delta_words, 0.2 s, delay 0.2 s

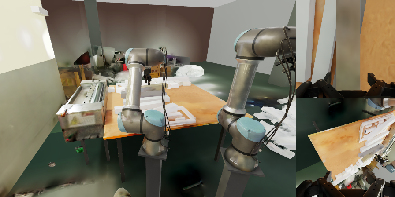R 831 165 879, -49 61 62, -85 -51 -17, 88. L -9 424 1416, 0 100 0, -38 0 92, 88. Camera 597, 0 39 92, 100 1 0

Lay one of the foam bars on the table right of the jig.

R right 0 tipaway 0 L left 1 down 18 tipaway 0
